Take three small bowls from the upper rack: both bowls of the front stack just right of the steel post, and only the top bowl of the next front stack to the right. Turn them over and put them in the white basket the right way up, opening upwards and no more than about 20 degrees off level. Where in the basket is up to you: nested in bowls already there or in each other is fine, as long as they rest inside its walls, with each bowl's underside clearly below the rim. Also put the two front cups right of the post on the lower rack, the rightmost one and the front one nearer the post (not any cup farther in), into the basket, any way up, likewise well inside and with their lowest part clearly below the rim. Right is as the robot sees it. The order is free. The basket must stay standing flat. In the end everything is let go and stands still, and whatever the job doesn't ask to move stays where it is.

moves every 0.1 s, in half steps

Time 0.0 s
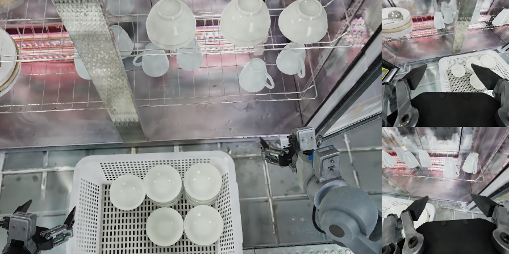C568 R557710329480561577597500526102e637668209 L427706284512559580599499486102e452666140

R490472515502500501500
R483446529506498501500
R469410547512498504500e507506571
R466398554512498504500e506504590
R463386560514496503500
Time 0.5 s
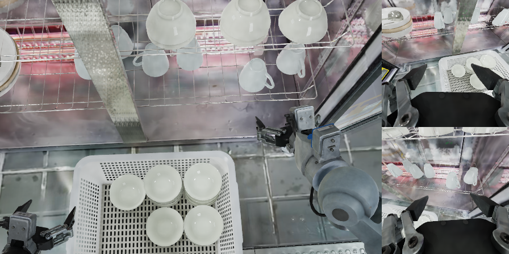C568 R552694338478557579596500527102e637670222 L427706284512559580599499486102e452666140

R464388558514496503500
R463388560513496505500e507476615
R466390559513496502500e509460621
R470392563513498500500
R469394565511498501500
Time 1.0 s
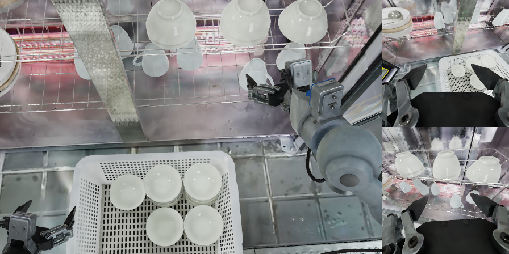C568 R542668352474548583596501530102e636666247 L427706284512559580599499486102e452666140

R469398570508500502500e490442618
R475398572507500499500e489430611
R488438546
R501476521
R499504502
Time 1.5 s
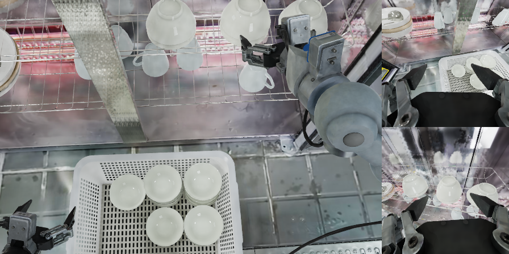C568 R539652362474545585596500530102e633657265 L427706284512559580599499486102e452666140

hold
hold
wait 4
R496510516 L506500501504504502460
R492520534 L513500505508506506460
R492528543e501480516 L521502504510510507460e486464479
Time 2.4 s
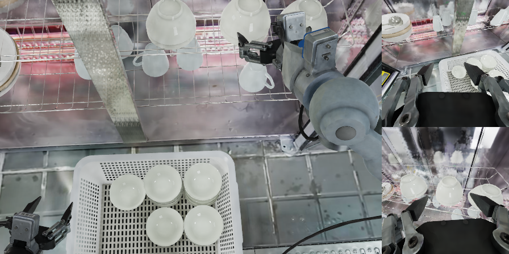C568 R537655366473545585595500530102e632658266 L428705285513556582598503482067e452665139

R494528544e506468519 L525502504512512508465e478458478
R499526547 L525506499511512510477
R495528545 L526506502511512510487
R493528546499498502500e497480519 L525504504512512511500e486476488
R493528546e504468520 L525504504513512509500e479472489
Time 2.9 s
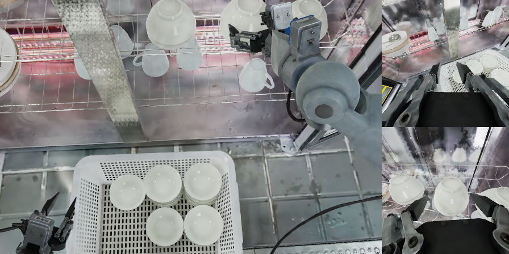C568 R534661377471545585595501532102e631654271 L434704286517547587595515473039e449658135

R503528544 L527508500511512510500
R495530536 L526506502511512510500
R495522524 L525502504513512509500
R497512514e504470515 L522504505513512509500e479488498
R500502509500502500460e512460513 L522506505511512510500e473488500
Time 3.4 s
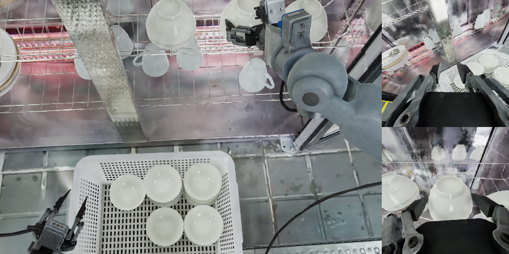C568 R533666384472545585595501531100e631650274 L441704288523538590590528465039e446656135

R504500504501502498460 L528506503511514510500
R505482498501500498460 L525502504513512509500
R507462495500500500460 L524502505512512511500
R507436490502500501460e514456507 L524502505512512511500e484502505
R508418488e516446508 L524500505513512509500e483504507
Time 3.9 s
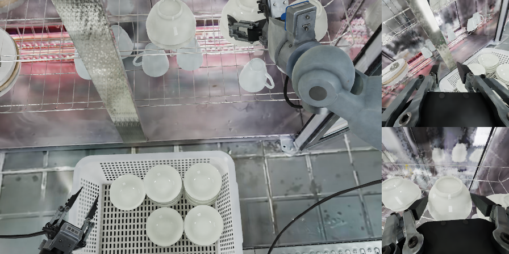C568 R533659382472547584595501531098e633643275 L447704289530530591582541459039e443656136

R514432467501500507490 L524504505512512508500
R517454444497498514490 L521504506512512508500
R516472454499498511490 L513502505508508506500
R507478450497496519490 L514502503510508507500
R501482436491494531490e548466432 L522500505513510509500
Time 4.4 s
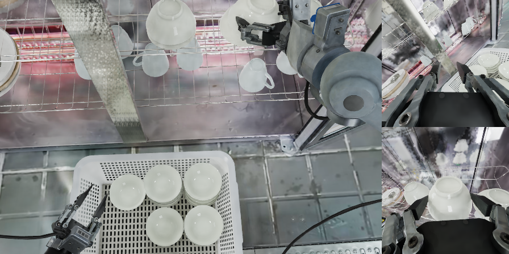C568 R536651370463545581593515533098e641636267 L452704290536524590574551457039e442659137

R505486455495496520490e536470451 L513502505506506505500
R500486460496496521490 L513502505506506505500
R494488445492492534490 L520500505512510508500
R496490437490492538490 L526500506515512510500
R495494439489494535490 L523502507512512511500
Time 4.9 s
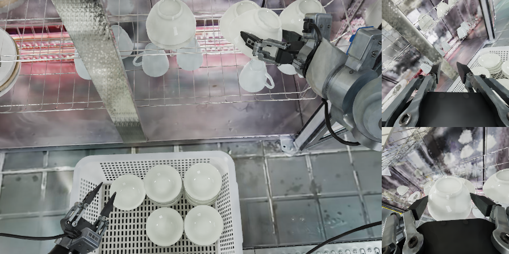C568 R535649357447539575583542536098e650629251 L457704291542518589566561456039e441662140

R484506438488492537490 L523500507512512511500e481512515
R479514440488492537490 L523500507513512509500e477510515
R471532445487492534490 L525502504513514509500
R463544450488492532490 L524502505512512511500
R476534468492496521490 L513502505508506506500
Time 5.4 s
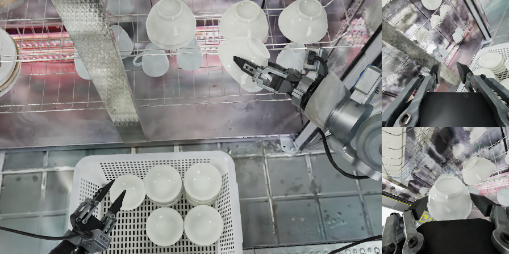C568 R528654344432528568564568536098e653625242 L463704292550512586556571457039e438666143

R474536471493496519490 L515500505509506504500e472500511
R464536469493496523490 L520502505512510508500e461500516
R472538475492496516490 L517502502506510505500
R474536476493496519490 L514502503506508505500
R467538472494496526490 L521500504512510508500
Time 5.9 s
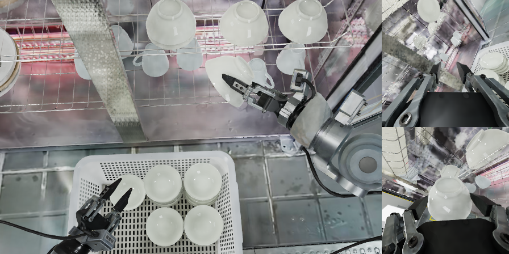C568 R520662338425518564549580535098e652629243 L467704293556509582548578459039e432667146

R472540475492496516490 L516500504508508506500e459494515
R474538476492496516490 L513500505508506506500e445486520
R465538471495496524490 L521504502509512509500
R472538475493496519490e487548503 L517504502506508505500
R475538478492496521490e487552500 L513500505508508506500
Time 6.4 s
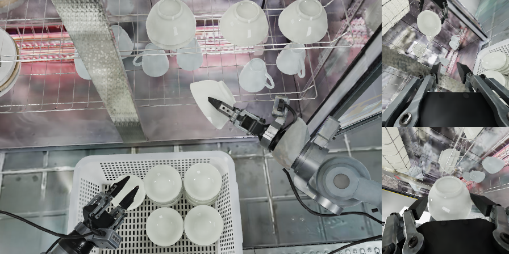C568 R512671331420508560532589531098e649640246 L471704294561506579540583462039e425667151

R468534475492496529490 L521500504512510508500e448490528
R475536478492496521490 L513500505509506504500e434478529
R479538480491496522490 L518506500507510508500
R471534477491494531490 L523506503511512510500
R466550470487492536490 L526500506513512509500e460500536
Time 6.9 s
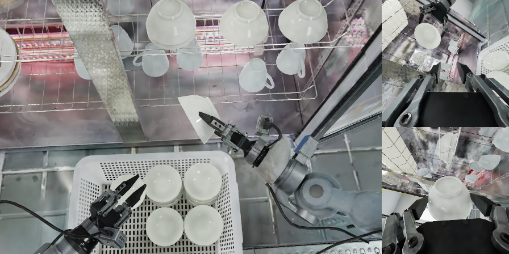C568 R504679324417491555507597525098e643654247 L476704295567503574531590468039e417666156

R471548474487492536490 L523500507513512509500e448492541
R473542478486494538490 L525504504512514513500
R476538481487494534490 L524502505511512510500
R488526489492496521490 L516500504508508506500e461488534
R492522494494496517490 L508500502505504503500e449474535
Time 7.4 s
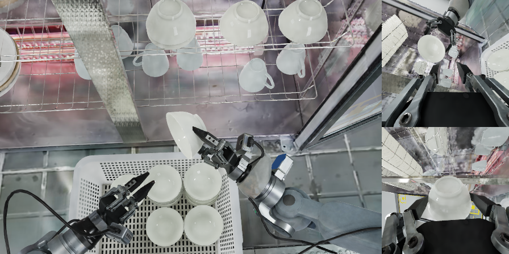C568 R498687319418474551479596515098e634669246 L481703296573501568522594475039e408665165

R489516490494496521490 L507506499503504504500
R488520489492496521490e468544484 L509506500503504504500
R492516494493498514490e477532484 L504502502e465480529
R496510498496500512490 Le456470534
R496504498496500512490 L504504497
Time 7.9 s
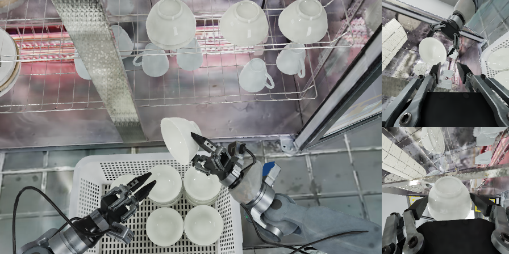C568 R496690317421465551465593510098e628677244 L482704296575502566519595476039e399660171

R496508496496498512490
R494508495496498512490 Le476482521
R494510495496498512490 Le471478526
R496506496498498508490
R498504499
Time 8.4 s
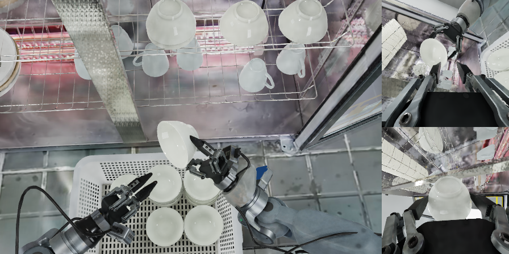C568 R494692315423460550457590507098e624681244 L482704296575502566519595476039e396658173

hold
hold
hold
hold
hold
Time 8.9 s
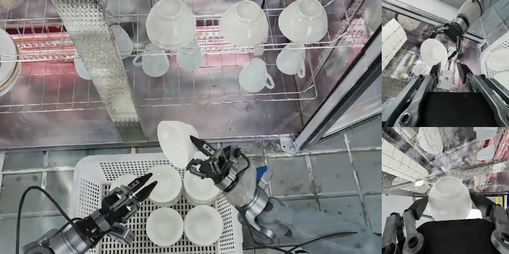C568 R494692315423460550457590507098e624681244 L483704296575502566519595476039e396658174

hold
hold
L516500517501500498500
L533498532504500497500
L543496539
L544498538502500496500e514546534
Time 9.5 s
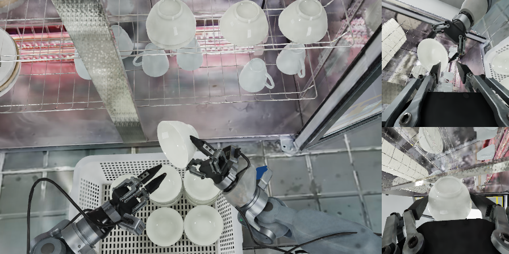C568 R494692315424459550457590507098e624681244 L489704302575500566521595477039e399665177

L540498536e510536534
L536502531
L523500521501500498488
L512500511501500498488
L504502504500500500465
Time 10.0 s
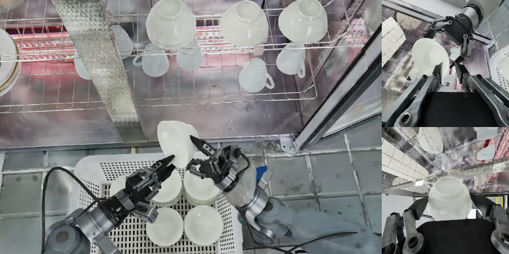C568 R494692315424459550457590507098e624681244 L495703307575498566522595478024e402671182

L502502501499500502471e495496506
L500502500500500500483e493494505
hold
hold
hold
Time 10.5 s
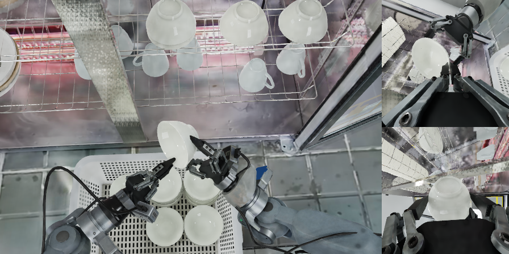C568 R494692315424459550457590507098e624681244 L495703308575498566522595478004e401670183

R502500501500500500514
hold
R512502508 L493500492499500502497
R521504515 L484500487498500504497
R533502528501502494500 L467506481495500511498
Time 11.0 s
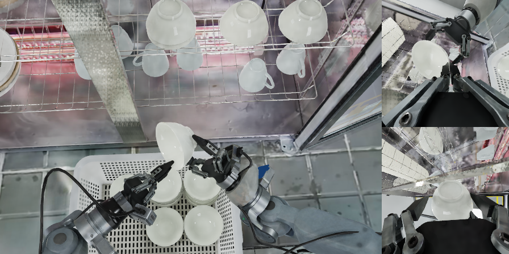C568 R496692317423459550457590506101e625680244 L493704306575501566520595476003e398667182

R537498537505504487500 L454510477492500516498e449428499
R524486532509506478500 L454520479487502522498e447422507
R511476528511506470500 L461528485485504526498
R503466521512506468500 L467530490484504528499
R504464522512506468500 L468536493484504528498
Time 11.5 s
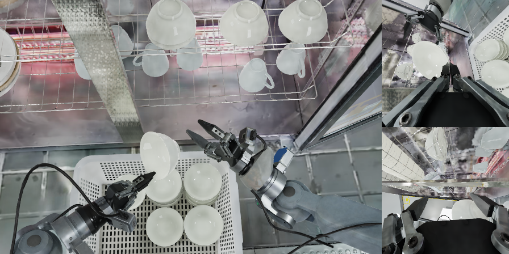C568 R501687324418473551478596516101e634670246 L481713301573526563499593462003e388651184

R502464519511504470500 L470534494486504529499
R504466520512506468500e529460501 L469536495485502530499
R503466521513506469500e524462501 L469534495484502528499
R505464521513506471500 L471532495484504528498
R504466522512506468500 L468532497487504527499
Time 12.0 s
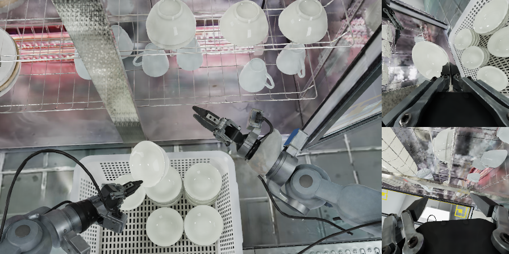C568 R501680330416491553507596526101e640660248 L472725299564554554474582448003e383642189

R503466521512506468500 L468530497487504525498
R503464521512506468500 L467536495486502524499
R504466522512506468500 L465534498487502522498
R504464522513506469500 L466532496489502521499
R504466522513506469500 L462534499489502521499
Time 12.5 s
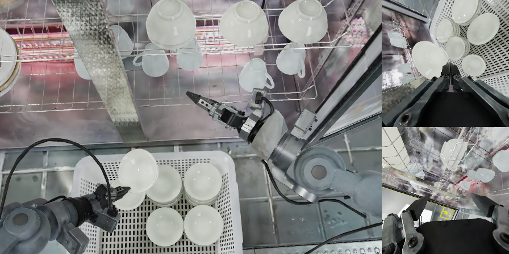C568 R502672335419509558535587535101e643651252 L462736297551574544457567439003e382642193

R505466521511506470500 L462536496488502519499
R506464523511506470500 L462534499491502518499
R504464522513506469500 L461534498491502518499
R506464523513508469500e489498526 L462534496489500517499
R502466523513506469500e484504532 L459534497491500518499
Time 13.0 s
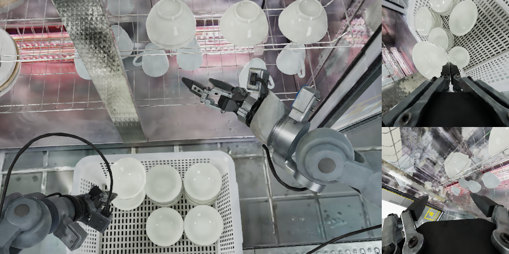C568 R503664341427525564559570540101e642648258 L452746294538585535445552434003e383647195

R501466525513506469500 L461536498491502518499
R501470530512508468500 L463540497490502515499e513536505
R496472530511506470500 L467542499491500513499
R495474533513506471500 L472546502494500513499
R495482536513506469500 L478548504494500513499
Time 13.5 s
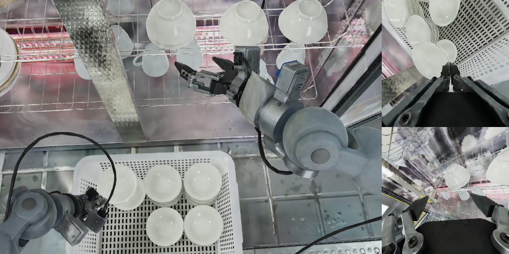C568 R502657347439536570577546544101e634648271 L443757293526592528438538431003e387655197

R494488539512508468500 L492552503496500509499
R492490543512508468500 L499554506
R488492546512508468500 L504556506499500502499
R490496546510508471500 L504552506
R493500532505504480500 L504532506
